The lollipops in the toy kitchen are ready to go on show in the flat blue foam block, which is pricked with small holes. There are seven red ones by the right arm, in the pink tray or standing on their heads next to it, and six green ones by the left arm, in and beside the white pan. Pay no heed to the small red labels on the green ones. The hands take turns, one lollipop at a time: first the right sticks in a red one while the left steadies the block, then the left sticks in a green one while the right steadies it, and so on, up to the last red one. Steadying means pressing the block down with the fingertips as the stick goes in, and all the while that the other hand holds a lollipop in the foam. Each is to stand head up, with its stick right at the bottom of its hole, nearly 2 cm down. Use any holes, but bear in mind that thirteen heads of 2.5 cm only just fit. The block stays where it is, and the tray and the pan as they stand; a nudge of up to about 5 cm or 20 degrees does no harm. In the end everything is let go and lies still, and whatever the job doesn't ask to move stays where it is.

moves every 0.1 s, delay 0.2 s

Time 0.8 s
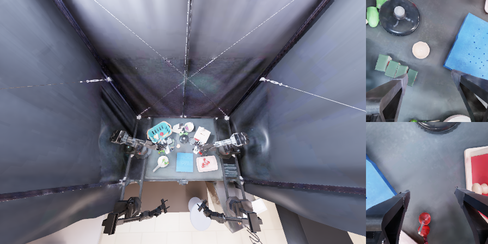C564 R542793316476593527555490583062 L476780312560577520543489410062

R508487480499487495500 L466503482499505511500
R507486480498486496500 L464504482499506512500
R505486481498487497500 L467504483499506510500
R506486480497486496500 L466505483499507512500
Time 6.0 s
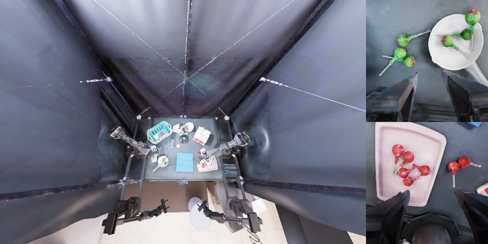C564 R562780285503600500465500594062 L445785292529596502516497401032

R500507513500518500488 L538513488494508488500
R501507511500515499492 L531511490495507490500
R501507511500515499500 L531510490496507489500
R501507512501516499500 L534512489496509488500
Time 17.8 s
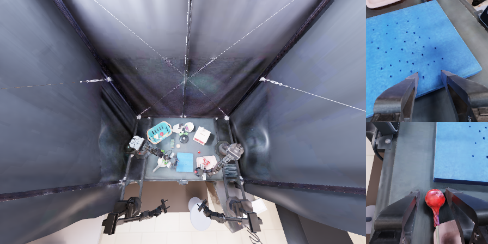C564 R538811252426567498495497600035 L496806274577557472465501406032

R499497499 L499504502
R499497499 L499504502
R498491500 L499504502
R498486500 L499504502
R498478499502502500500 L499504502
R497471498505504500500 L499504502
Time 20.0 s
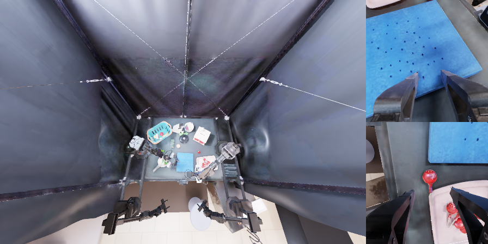C564 R542797252498600509496491600049 L496806274577557472465501406032

R492498497494501498500 L499504502
R491500498496501501500 L499504502
R491498498497500502500 L499504502
R491496499497500503500 L499504502
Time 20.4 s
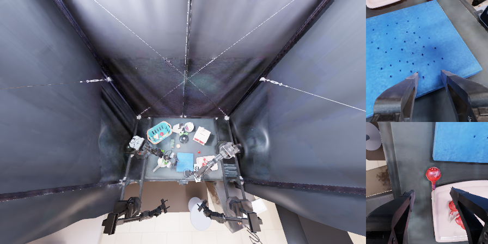C564 R542798252505600503496497600049 L496806274577557472465501406032

R492495500498501502500 L499504502
R492494501498501502500 L499504502
R492495501498501502500 L499504502
R492495501498501502500 L499504502
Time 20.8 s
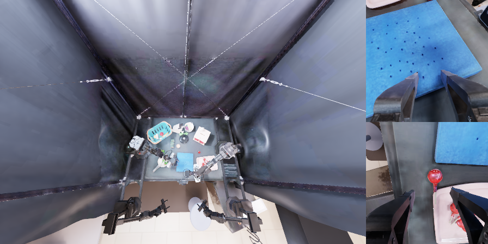C564 R542799251505600502496498600049 L496806274577557472465501406032

R492494501498501503500 L499504502
R492494501498501503500 L499504502
R492494501498501502500 L499504502
R493494501 L499504502
R493494501 L499504502
R493494501 L499504502
R493494501498500503500 L499504502
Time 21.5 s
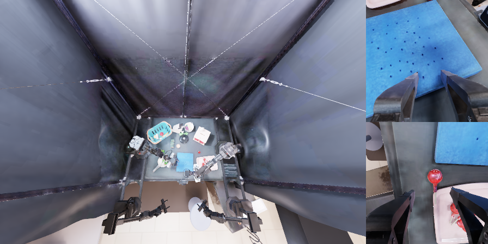C564 R542799251505600502496498600049 L496806274577557472465501406032

R493494501498500503500 L499504502
R493494501 L499504502
R493494501 L499504502
R493493501 L499504502
R494494501 L499504502
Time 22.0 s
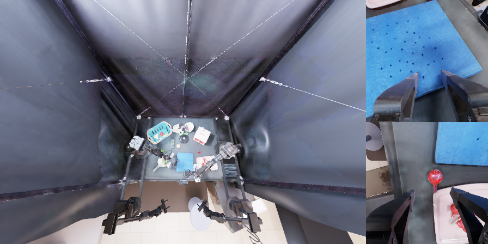C564 R541799251504600502495498600049 L496806274577557472465501406032

R493493501 L499504502
R493493501 L499504502
R493493501 L499504502
R493493501 L499504502
R493493501 L499504502
R494493500 L499504502
R496494499 L499504502
R497494498 L499504502
R497494499 L499504502
R497494499 L499504502
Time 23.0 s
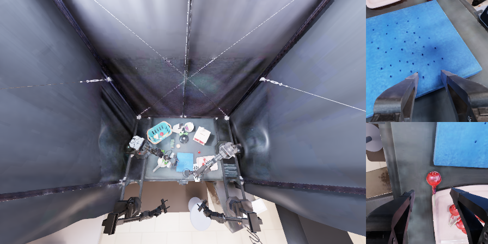C564 R541799252504600501496499600049 L496806274577557472465501406032

R497495500500501498484 L499504502
R497497501500502495484 L499504502
R497505502500503489490 L499504502
R498514503501504484500 L499504502
R500521503501503485500 L499504502
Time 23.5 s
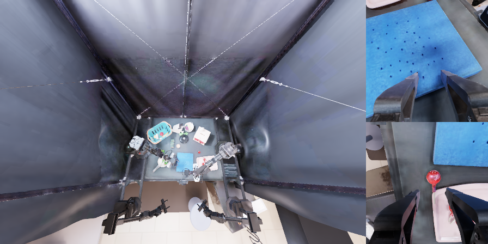C564 R540798252509600501497499600034 L496806274577557472465501406032

R502522502500502489500 L499504502
R503520499500501492500 L499504502
R503517499500501494500 L499504502
R501513500500500496500 L499504502
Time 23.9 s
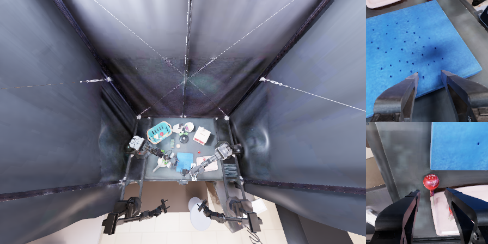C564 R540804253523597501500499600033 L496806274577557472465501406032

R501510500 L499504502
R501510499 L499504502
R502511499 L499504502
R503512500 L499504502
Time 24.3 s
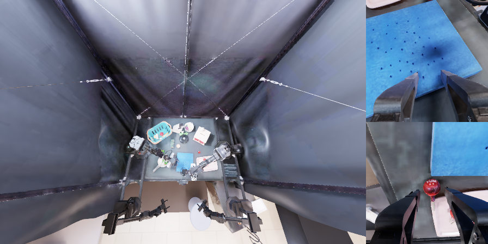C564 R541807253526597501500499600033 L496806274577557472465501406032

R504511500 L499504502
R504510500 L499504502
R505510500 L499504502
R505508501 L499504502
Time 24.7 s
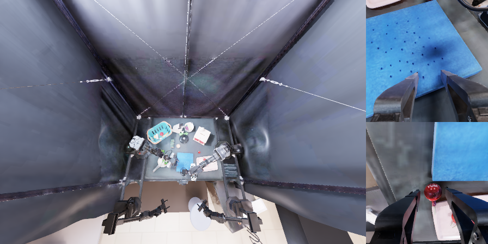C564 R541809253525597501500499600033 L496806274577557472465501406032

R504507500 L499504502
R504505500 L499504502
R504505500 L499504502
R504505500 L499504502
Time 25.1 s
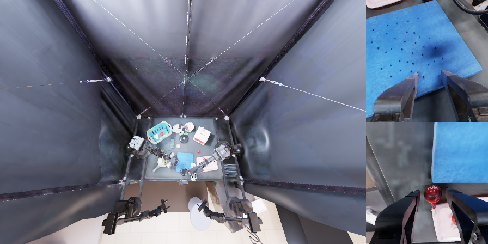C564 R541810253525597501500499600033 L496806274577557472465501406032

R504505500 L499504502
R503504500 L499504502
R503504500 L499504502
R503504500 L499504502
R503503499 L499504502
R503503500 L499504502
R503503500 L499504502
R503503500 L499504502
R503503500 L499504502
R503503500 L499504502
R503503500 L499504502
R503503500 L499504502
R503503500 L499504502
R503503500 L499504502
R503503500 L499504502
R503503500 L499504502
R503503500 L499504502
R503503500 L499504502
R503503500 L499504502
R503503500 L499504502
R503505500 L499504502
R503506500 L499504502
R502505500 L499504502
R501503500 L499504502
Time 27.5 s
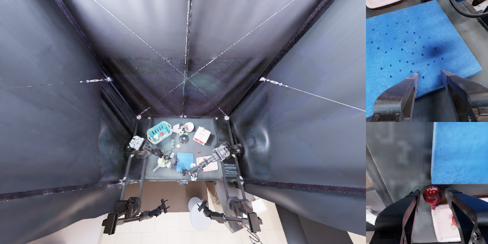C564 R542811253526597501500499600033 L496806274577557472465501406032

R501501499500500500475 L499504502
R501501499500500500475 L499504502
R500501500500500500486 L499504502
R500501500500500500487 L499504502
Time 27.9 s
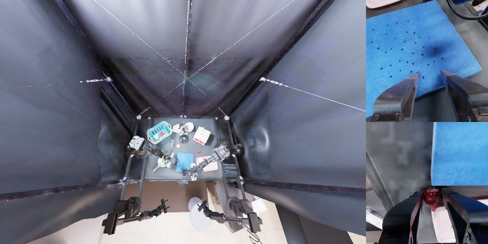C564 R542812253526596501501499600022 L496806274577557472465501406032

R500501500500500500487 L499504502
R501501500500500500487 L499504502
R500499500 L499504502
R499497500 L499504502
R498489500 L499504502
R495480499 L499504502
R489472500497500506490 L499504502
R483466501494500512490 L499504502
R480468503492499518490 L499504502
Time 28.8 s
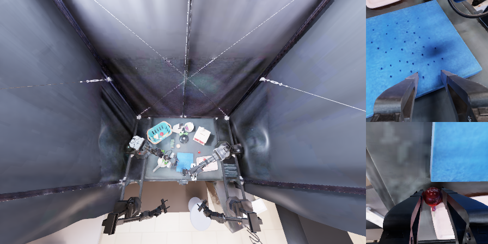C564 R542809253528596502500498600022 L496806274577557472465501406032

R481474507491499521490 L499504502
R482480507491499523490 L499504502
R482482507491499523490 L499504502
R483483507492499523490 L499504502
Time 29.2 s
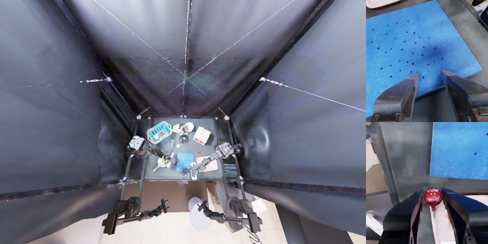C564 R536802254506599492497508600022 L496806274577557472465501406032

R483483508492498523490 L499504502
R482482508492498524490 L499504502
R482483508493498524490 L499504502
R482483509494499524490 L499504502
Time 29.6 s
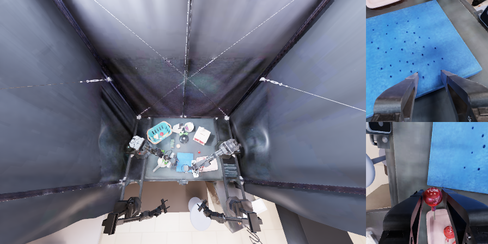C564 R532799256481597482491516598022 L496806274577557472465501406032

R483483508494498524490 L499504502
R482483508495498524490 L499504502
R482483509495498524490 L499504502
R481483509496498524490 L499504502
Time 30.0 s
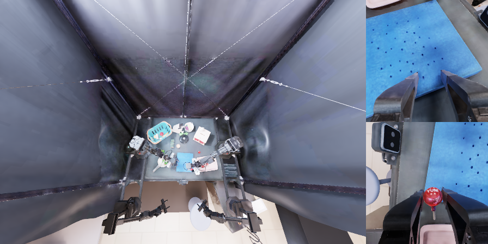C564 R526795259457587475483520597022 L496806274577557472465501406032

R482482509496499524490 L499504502
R482482509497499524490 L499504502
R482482510497499524490 L499504502
R482482510497499524490 L499504502
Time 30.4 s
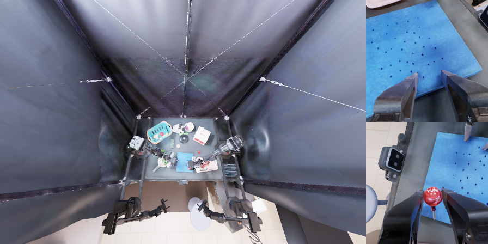C564 R521791261436571470475518595022 L496806274577557472465501406032

R482482510498500524490 L499504502
R482482510498500524490 L499504502
R482486510499500524490 L499504502
R484491510499501520490 L499504502
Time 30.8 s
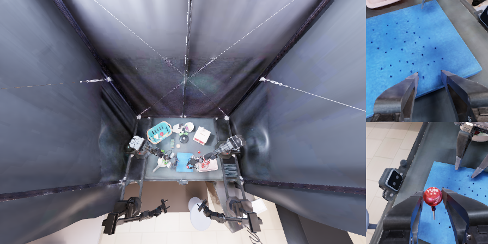C564 R515785264419549467469512594022 L496806274577557472465501406032

R487493508500501516490 L499504502
R490495507500501512490 L499504502
R492499506500501510490 L499504502
R493502506500501509490 L499504502
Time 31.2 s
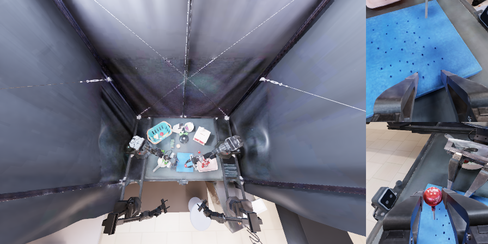C564 R510782266411530467467506594022 L496806274577557472465501406032

R496506505500500505490 L499504502
R497509504 L499504502
R498508503 L499504502
R499506502 L499504502
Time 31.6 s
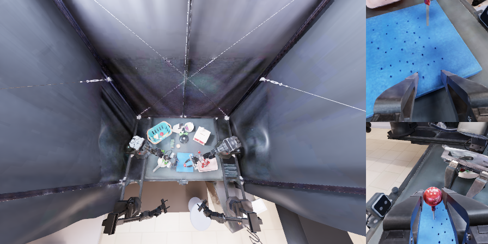C564 R509782267409524467466503594022 L496806274577557472465501406032

R500504502 L499504502
R500503502 L499504502
R499503502 L499504502
R499503502 L499504502
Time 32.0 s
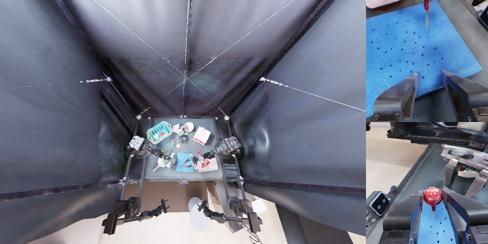C564 R509784267409524467466503594022 L496806274577557472465501406032

R499503502 L499504502
R499502502 L499504502
R499502502 L499504502
R499502502 L499504502
R500501502 L499504502
L499504502
L499504502
L499504502
R500502500 L499504502
R501504498 L499504502
R503508497 L499504502
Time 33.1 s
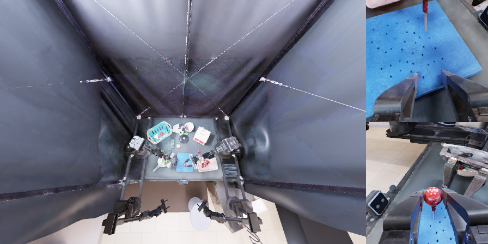C564 R508784268409523467467503594022 L496806274577557472465501406032

R504509495 L499504502
R505508494 L499504502
R505508493 L499504502
R504508493 L499504502
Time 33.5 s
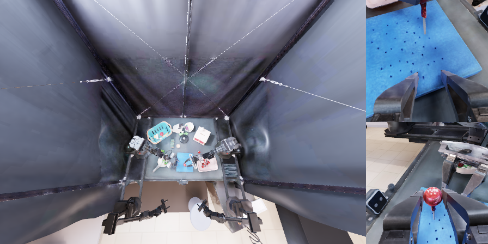C564 R509786268408523468468504595022 L496806274577557472465501406032

R503507494 L499504502
R503505494 L499504502
R503505495 L499504502
R503504495 L499504502
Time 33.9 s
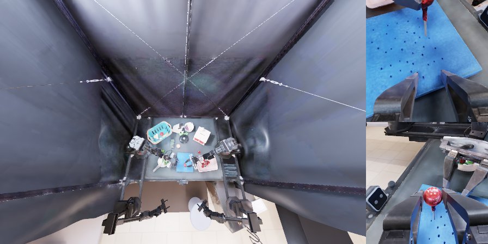C564 R509788268408523468468504595022 L496806274577557472465501406032

R502503496 L499504502
R502502495 L499504502
R502501496 L499504502
R502501495 L499504502
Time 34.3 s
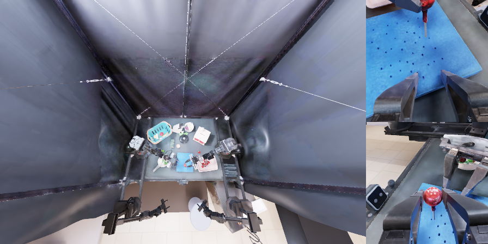C564 R510789268408523468468504595022 L496806274577557472465501406032

R502501496 L499504502
R502501495 L499504502
R502501496 L499504502
R502501495 L499504502
R502501496 L499504502
R502501495 L499504502
R502501496 L499504502
R502501495 L499504502
R502501496 L499504502
R502501495 L499504502
R502501496 L499504502
R502501495 L499504502
R502501496 L499504502
R502501495 L499504502
R502501496 L499504502
R502501495 L499504502
R502501496 L499504502
R502501495 L499504502
R502501496 L499504502
R502501495 L499504502
R502501494 L499504502
R503501493 L499504502
R503501493 L499504502
R502501494 L499504502
R502501495 L499504502
R502501495 L499504502
R502501495 L499504502
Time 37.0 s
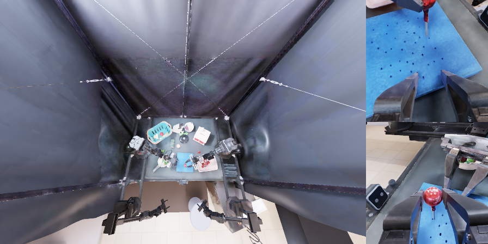C564 R510789267408523468468504595022 L496806274577557472465501406032

R502501495 L499504502
R502501495 L499504502
R502501495 L499504502
R502501495 L499504502
R502501495 L499505502
R502501495 L499504502
R501501497 L499504502
L499504502
L499504502
L499504502
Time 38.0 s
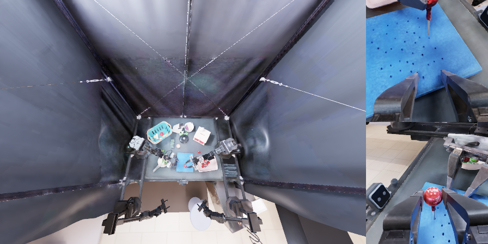C564 R510789266409524467467503594022 L496806274577557472465501406032

L499504502
R500500501 L499504502
R499499502 L499504502
R499502502 L499504502
R499504502 L499504502
R499505501 L499504502
R499505502 L499504502
R499507502 L499504502
R500509502 L499504502
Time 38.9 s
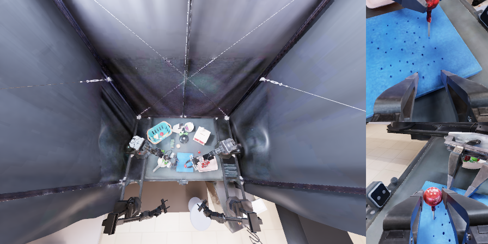C564 R510790266409523467466503594022 L496806274577557472465501406032

R500511502 L499504502
R500512502 L499504502
R501512501 L499504502
R501509501 L498505502
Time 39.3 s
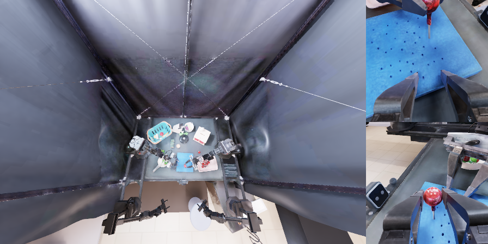C564 R510793266408523467467503594022 L496806274577557472465501406032

R500508501 L498505502
R500508501 L498504502
R500507501 L498504502
R500509501 L498504502
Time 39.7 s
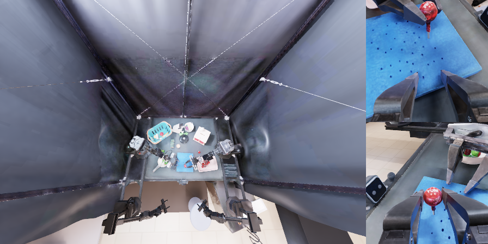C564 R510795266408523467467503594022 L496806274577557472465501406032

R500500500500500500490 L498505502
L498505502
L498505502
L498504502
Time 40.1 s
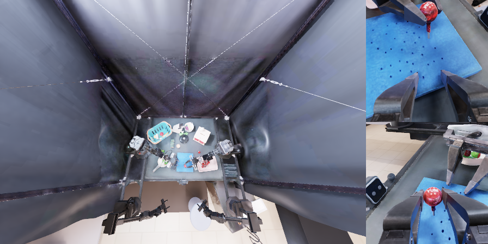C564 R510795266408521467467503594022 L496806274577557472465501406032

R500501500500500500514 L498504502
R500501500500500500509 L498505502
R500500500500500500506 L498505502
L498505502
L498504502
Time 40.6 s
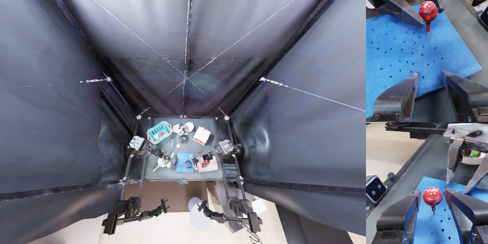C564 R510795266408522467467503594031 L496806274577557472465501406032

L498504502
R505498502 L498505502
R510496504 L498505502
R517497510501504499500 L497499503
R521495515502509498500 L495493503
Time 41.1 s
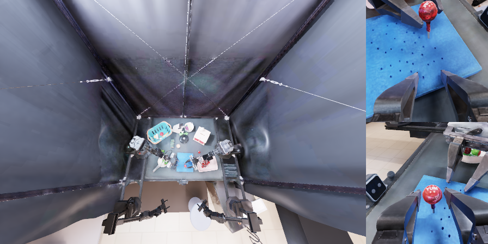C564 R512796267409524467467502594031 L496806274577557472465501406032

R524498519503514496500 L491485504502500503500
R526500523503517494500 L487477504504502503500
R526503526503519492500 L483475502509506505518
R524505526502520491500 L479479501512510507518
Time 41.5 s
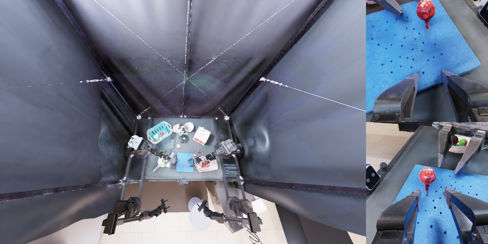C564 R520797273406529482480499598031 L493803275574561473464503407032

R523508526500520490500 L478484499513512509511
R522510526498520489500 L480485499513513508500
R520512523497518490500 L482485499513513508500
R517513519497516492500 L483484498513514508500
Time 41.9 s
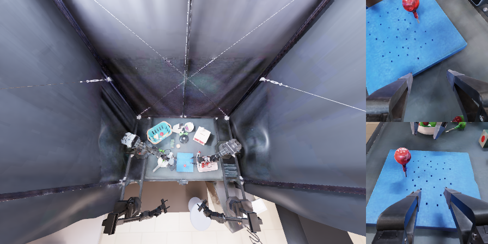C564 R527800282409541505504497600031 L484800276562574475450513414049

R510512511498509495500 L483484497511513509500
R505511505499504498500 L484485497511513509500
R502511503 L484485497511513509500
R502509502 L485485497511514509500
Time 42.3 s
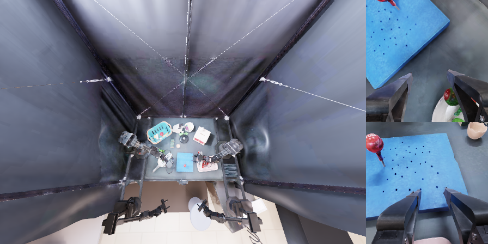C564 R531804287413547515517499599031 L477798276547585479433519428049

R501507501 L485485497510514509500
R501505501 L485486498510514510500
R501504501 L486486498510514510500
R501502501 L486486497509514511500
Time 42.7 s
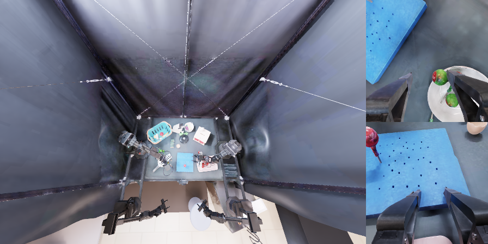C564 R532806287413548516517499598031 L470795276531594485419518445049

L486488498509514512500
R501502501 L486490498509513512500
R501502501 L492492497506509508500
R501502501 L493494497505508507500
